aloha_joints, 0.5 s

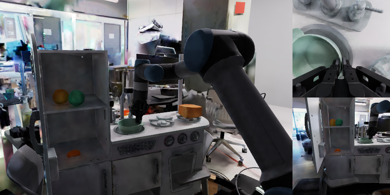R joints -197 -45 59 -103 -86 -18, 790 -78 301, 1 8 -100, 1 -100 -8, 6. Camera -11 604 642, 72 -66 -21, -68 -74 0
[-3.435, -0.782, 1.028, -1.802, -1.493, -0.307, 0.07]

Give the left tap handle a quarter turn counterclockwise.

[-3.438, -0.767, 1.029, -1.804, -1.482, -0.311, 0.24]
